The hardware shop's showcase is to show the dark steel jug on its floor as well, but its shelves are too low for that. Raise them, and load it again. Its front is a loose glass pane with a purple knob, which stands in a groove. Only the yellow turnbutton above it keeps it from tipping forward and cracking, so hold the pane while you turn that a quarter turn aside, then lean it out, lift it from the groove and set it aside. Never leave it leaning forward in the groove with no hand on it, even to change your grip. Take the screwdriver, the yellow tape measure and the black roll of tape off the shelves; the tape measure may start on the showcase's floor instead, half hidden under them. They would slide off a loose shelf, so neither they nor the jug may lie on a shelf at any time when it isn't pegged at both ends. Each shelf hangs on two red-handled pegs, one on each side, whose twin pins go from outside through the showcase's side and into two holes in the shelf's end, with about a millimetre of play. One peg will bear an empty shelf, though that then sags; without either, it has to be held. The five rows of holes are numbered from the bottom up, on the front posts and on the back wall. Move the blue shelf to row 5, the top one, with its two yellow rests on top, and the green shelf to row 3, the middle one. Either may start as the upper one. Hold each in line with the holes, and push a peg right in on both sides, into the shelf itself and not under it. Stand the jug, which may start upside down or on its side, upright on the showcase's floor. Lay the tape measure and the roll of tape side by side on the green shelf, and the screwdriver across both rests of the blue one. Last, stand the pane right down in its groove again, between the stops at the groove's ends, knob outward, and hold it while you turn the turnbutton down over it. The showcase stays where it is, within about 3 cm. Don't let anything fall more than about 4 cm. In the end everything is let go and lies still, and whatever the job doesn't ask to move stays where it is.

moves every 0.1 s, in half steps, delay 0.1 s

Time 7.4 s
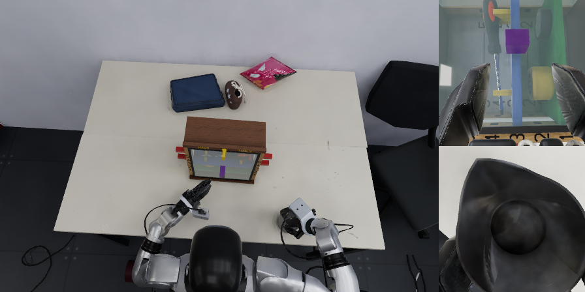C565 R570757297470588538577499563074e584708241 L498739327572499570499600502051e445752257

R496498502502498500460
R496498502502498502460
R498498502
hold
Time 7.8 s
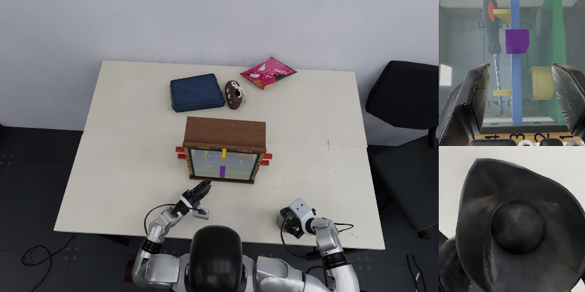C565 R570757297470587538577499564074e585708241 L498739327572499570499600502051e445752257

hold
hold
hold
R502486500
R504472500
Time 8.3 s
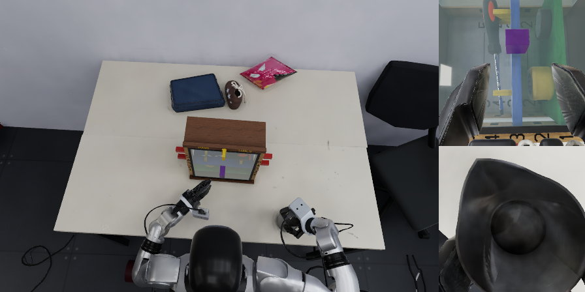C565 R570757297469587538576499564074e585708241 L498739327572499570499600502051e445752257

R520472499
R532480498500498498490
R558490499502496498490
R576494500502494496490
